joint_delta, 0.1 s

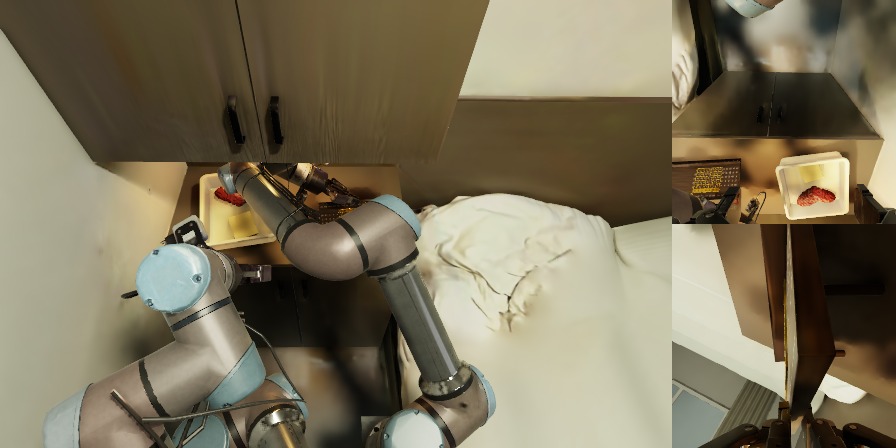R joints -57 -141 -54 -127 51 126, 672 -128 125, -17 -87 -47, 90 5 -43, 12. L joints -59 -35 -114 -96 77 27, 263 135 424, 48 2 -88, -2 100 1, 88. Camera -87 -41 1088, 57 -2 -82, -2 -100 2

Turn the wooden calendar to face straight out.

R500499501500500499488
